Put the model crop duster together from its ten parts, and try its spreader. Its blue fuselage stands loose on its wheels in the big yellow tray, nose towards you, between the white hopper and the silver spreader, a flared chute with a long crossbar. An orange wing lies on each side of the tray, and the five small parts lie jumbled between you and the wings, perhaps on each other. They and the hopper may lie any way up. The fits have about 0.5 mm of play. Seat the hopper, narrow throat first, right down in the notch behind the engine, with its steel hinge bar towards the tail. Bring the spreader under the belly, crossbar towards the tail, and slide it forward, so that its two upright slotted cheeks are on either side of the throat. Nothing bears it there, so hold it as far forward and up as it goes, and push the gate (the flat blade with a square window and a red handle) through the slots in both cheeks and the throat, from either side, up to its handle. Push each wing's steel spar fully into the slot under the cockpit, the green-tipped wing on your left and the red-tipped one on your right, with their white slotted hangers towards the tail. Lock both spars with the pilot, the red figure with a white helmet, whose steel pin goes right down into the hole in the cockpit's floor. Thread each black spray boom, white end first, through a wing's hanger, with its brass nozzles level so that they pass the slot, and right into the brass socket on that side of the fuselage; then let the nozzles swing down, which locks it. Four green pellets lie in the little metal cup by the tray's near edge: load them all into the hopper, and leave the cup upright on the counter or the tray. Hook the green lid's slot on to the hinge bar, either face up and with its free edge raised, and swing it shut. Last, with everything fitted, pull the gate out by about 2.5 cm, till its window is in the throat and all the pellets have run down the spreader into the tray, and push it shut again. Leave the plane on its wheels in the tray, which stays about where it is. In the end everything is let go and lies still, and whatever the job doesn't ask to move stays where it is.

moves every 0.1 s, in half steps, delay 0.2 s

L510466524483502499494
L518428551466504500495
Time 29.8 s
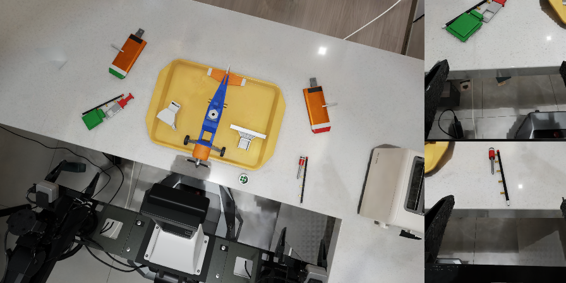C585 R564677200528535589595501470102 L406680248530539587595500467101

L534414575461506502486
L545426582461508504488
L540454580469504508488
L539470571475504508494
L541480563477504507500
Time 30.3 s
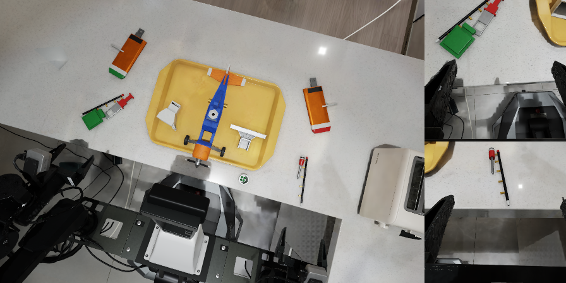C585 R564677200528535589595501470102 L413664264532563571594492466083

L545484536485512500500
L536494539487504504494
L542498545483506505494
L555498560482508508500
L532502540489502506500
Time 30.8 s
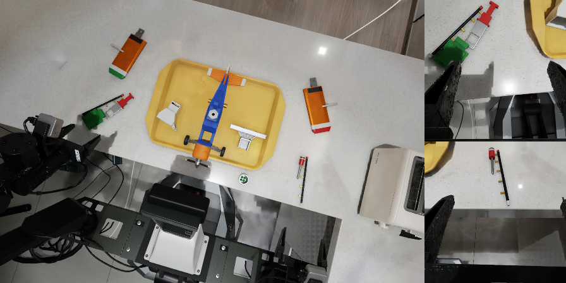C585 R564677200528535589595501470102 L422662274531575559593491464076

L538506534489504506494
L548510539488504508494
L563516551484506509500
L541514531487506506500
L540516527492506507494
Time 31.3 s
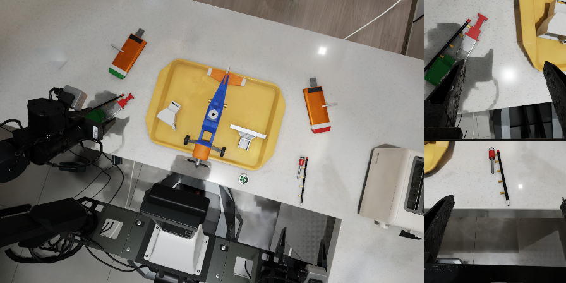C585 R564677200528535589595501470102 L432664284527583548592492462070

L551520528490506509494
L566530536487506511500
L545524521490506507500
L543524518494506506494
L552526519492506507494
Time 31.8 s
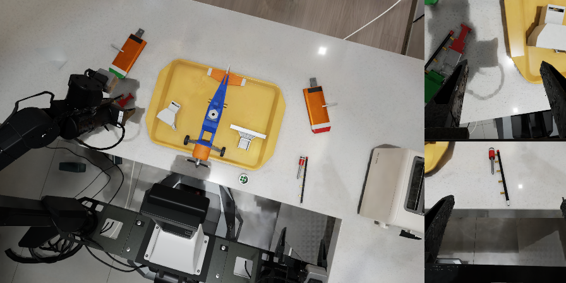C585 R564677200528535589595501470102 L443669291523589539591495458065

L566538523488506510500
L542532514492504509500
L543530509494506506494
L551532507494506508494
L566546509491508511500
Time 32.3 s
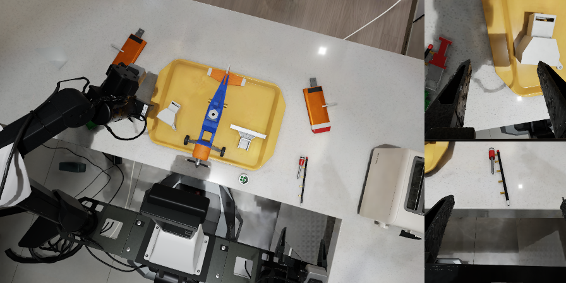C585 R564677200528535589595501470102 L455675294518593532589498455056

L543536503492506509500
L536532501495504506494
L536526501497504505494
L540532500495506506500
L533534498496504508500
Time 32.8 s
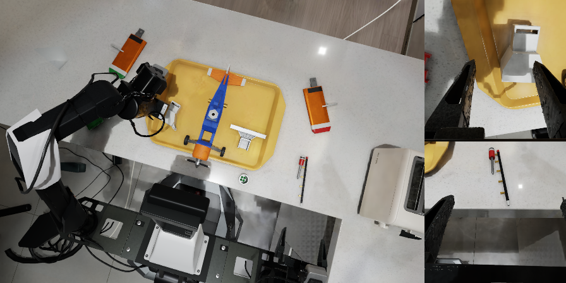C585 R564677200528535589595501470102 L464682295514595527587501451049

L527524500497504505500
L523518499
L513516502
L508518504499502503500
L506518505
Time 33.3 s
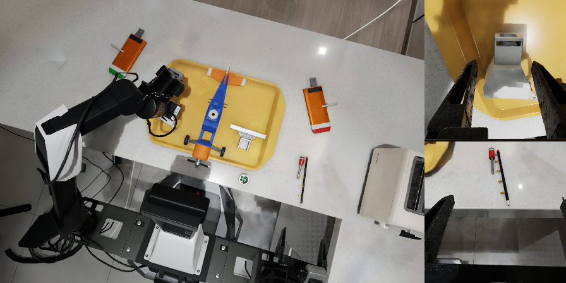C585 R564677200528535589595501470102 L469688294511596525586503449049

L506520505
L504518505
L502514506
L499512503
L500508500
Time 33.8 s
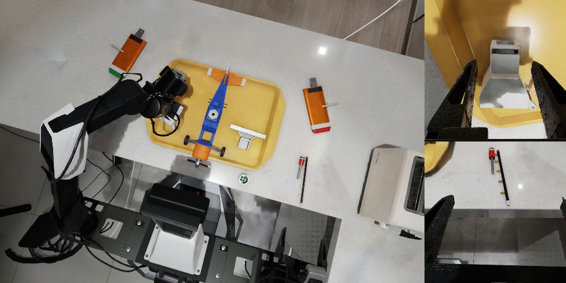C585 R564677200528535589595501470102 L470691295511596525586504449049

L500504500
hold
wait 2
L503514503497500497500
L506524505496500495500
L503528503497500497500
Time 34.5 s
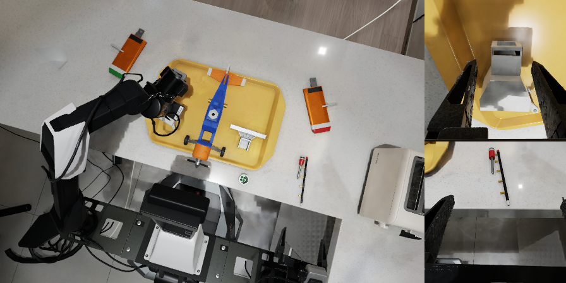C585 R564677200528535589595501470102 L471692295512596524586502448049

L503522501
L501518502
L501516502
L500518500
L503518501497502499500
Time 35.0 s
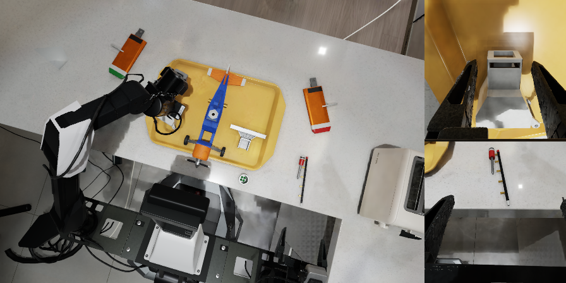C585 R564677200528535589595501470102 L472697296514596523586500448049

L503514501
L498508501500500500460
L498504501501500502460
L497502499501500502466
L500500500500500500468
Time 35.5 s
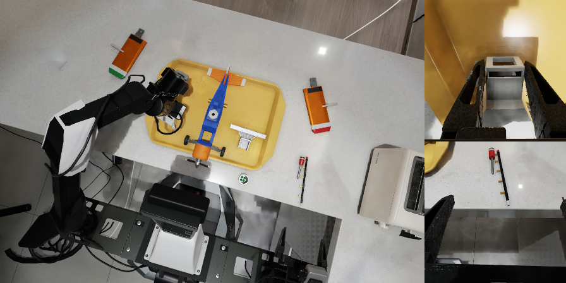C585 R564677200528535589595501470102 L472699296514597522585499448032

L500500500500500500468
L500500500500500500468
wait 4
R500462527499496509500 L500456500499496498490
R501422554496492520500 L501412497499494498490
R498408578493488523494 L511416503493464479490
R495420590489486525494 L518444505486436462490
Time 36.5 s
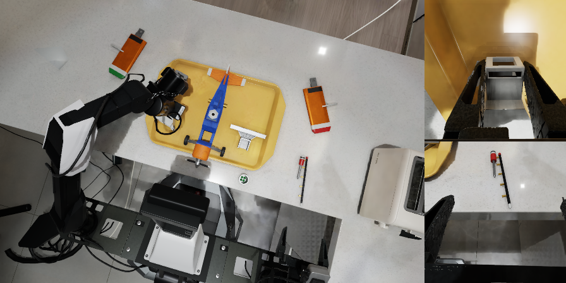C585 R564669204525536590595506471102 L471694295512597519586500449032

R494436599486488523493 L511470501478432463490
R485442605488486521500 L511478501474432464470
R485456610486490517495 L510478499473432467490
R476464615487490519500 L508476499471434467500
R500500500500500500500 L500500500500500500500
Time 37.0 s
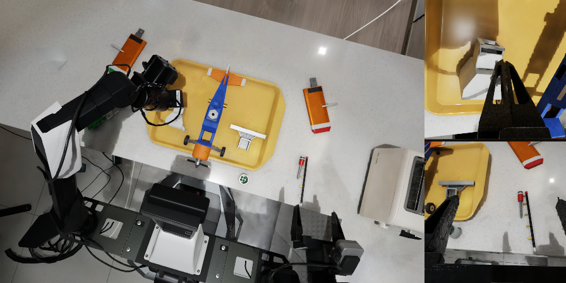C585 R565650226514543589595521475091 L476684295533593515593465512000

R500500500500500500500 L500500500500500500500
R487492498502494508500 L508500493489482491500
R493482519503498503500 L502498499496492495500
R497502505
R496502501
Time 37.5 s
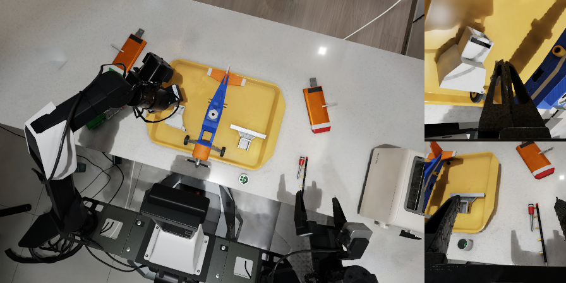C585 R562647231508543590594526480090 L476683295537592513588461526000

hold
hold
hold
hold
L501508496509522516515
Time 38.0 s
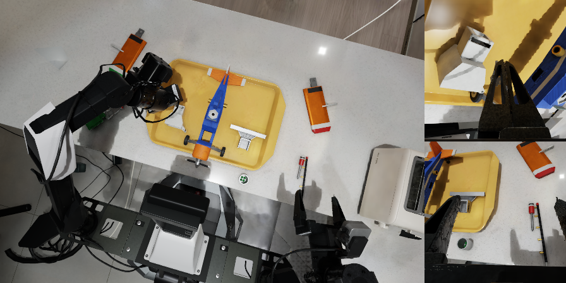C585 R561648231507544590595526480090 L476683295537592513588460526000

L499518490519542532515
L504522486520548536527
L502526487518546536518
L501526489518546536526
L502526487518546536518
L502532493511528522509
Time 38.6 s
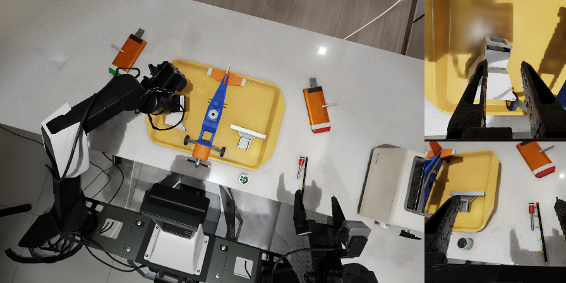C585 R561648231507544589595526480090 L474687294514597521598489483038

L504536501505510509500
L497526505
L499510503
hold
hold
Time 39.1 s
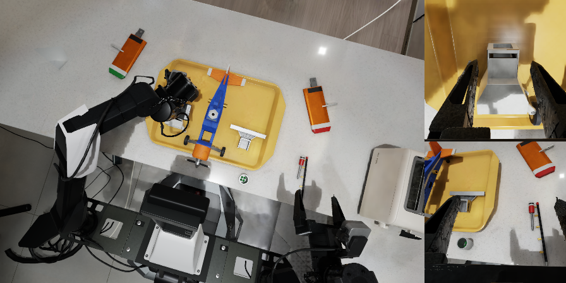C585 R561648231507544589595526480090 L475692293508597525596500471047

hold
hold
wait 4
L501512502
L501520502
L501522502497500499500
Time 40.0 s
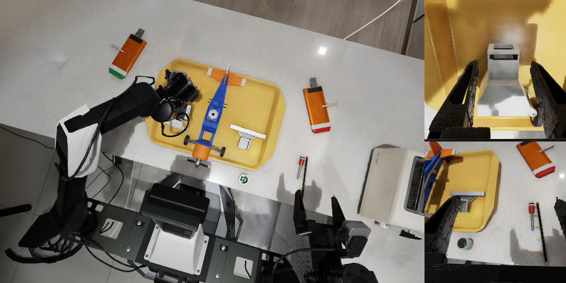C585 R561648231507544589595526480090 L475693293507596525596500471047

L500514500
L501510502
L501512502
L501516502
L501518502
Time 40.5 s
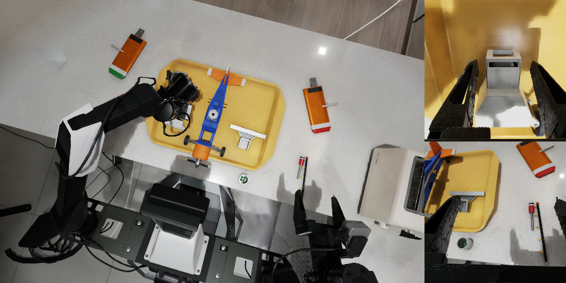C585 R561648231507544589595526480090 L475697294508597525596500471047

L501514502
L499508503498500501460
L500504500500500500460
L500502500500500500467
L500500500500500500469
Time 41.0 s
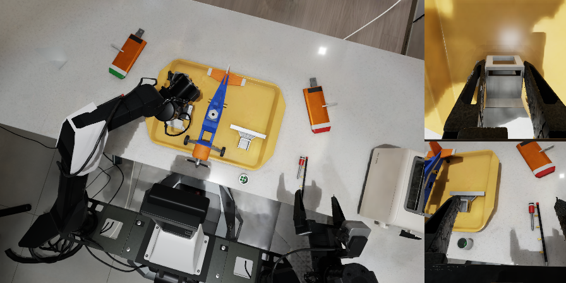C585 R561648231507544589595526480090 L475699294507597524596500470032

L500500500500500500469
L500500500500500500469
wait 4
R482488541498496507481 L502456499499496498490
R465478580495492512481 L504412499501494496490
R445482604492484513490 L512400511498472473490
